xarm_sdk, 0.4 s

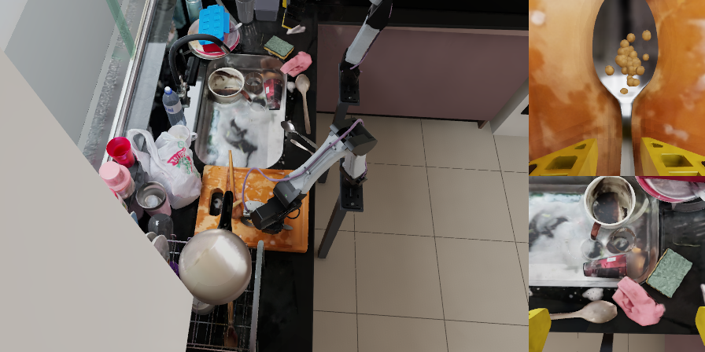R 276 -269 310, 46 1 -89, 4 -100 1, 94. L 289 424 60, 26 -1 -96, -9 -100 -1, 27. Camera 265 912 1379, 3 -45 -89, -100 -7 0
right.set_servo_cartesian([276.2, -268.8, 309.5, 179.4, -27.1, 2.3])
right.set_gripper_position(849)
left.set_servo_cartesian([288.5, 424.4, 60.5, -179.3, -15.3, -5.6])
left.set_gripper_position(246)

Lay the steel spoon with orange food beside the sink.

right.set_servo_cartesian([276.2, -268.7, 309.6, 179.4, -27.2, 2.3])
right.set_gripper_position(850)
left.set_servo_cartesian([286.7, 420.7, 48.5, -180.5, -13.8, -4.8])
left.set_gripper_position(253)
